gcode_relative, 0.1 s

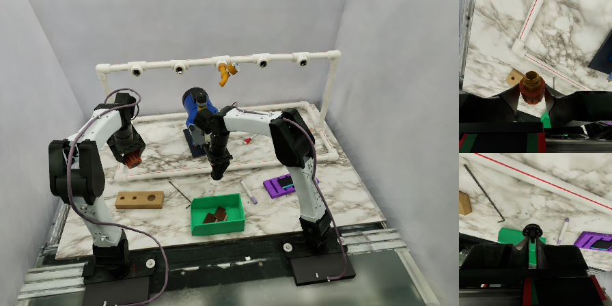R 284 -23 100, 14 15 -98, 31 -95 -10, 9. L 344 279 162, 40 20 -90, 51 -86 4, 52. Camera -425 22 886, 71 -9 -70, -12 -99 0

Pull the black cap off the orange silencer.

T1 G91 G1 X-0.7 Y-0.7 Z-10.2 A-0.3 B0.5 C0.0 S0.0
T2 G91 G1 X0.4 Y0.1 Z-0.1 A-0.1 B0.0 C-0.1 S10.6
